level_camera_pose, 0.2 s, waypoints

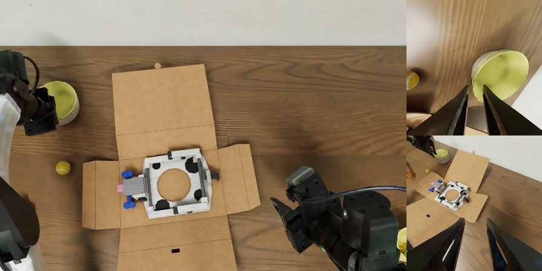R 152 604 115, -44 65 62, 82 0 57, 38. L -385 744 343, -7 97 25, -25 -26 93, 25. Camera 818, 0 93 37, 100 0 0
R538651279456565562582500557038 L404686336493597525475474593025

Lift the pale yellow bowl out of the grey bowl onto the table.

L404687335494597523475476594024
